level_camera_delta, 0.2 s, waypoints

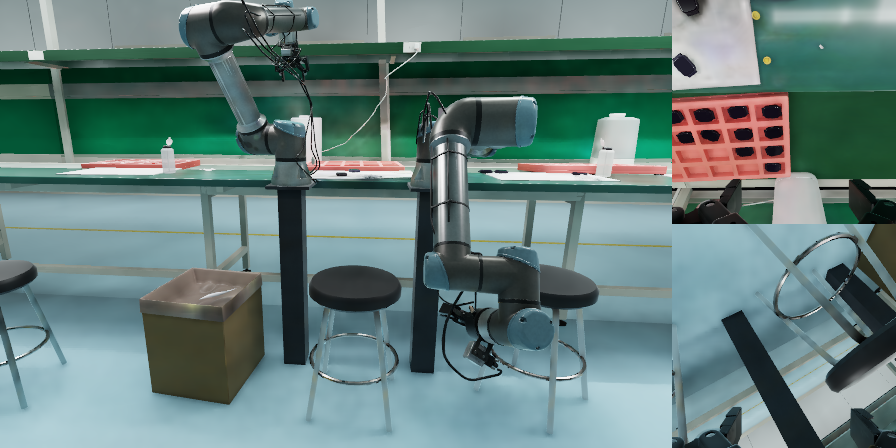R 315 485 915, -14 42 90, -85 -52 11, 88. L -189 -210 1844, 5 88 48, -99 0 11, 88. Camera 949, 0 24 97, 100 0 0

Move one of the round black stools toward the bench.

R450605516500482478500
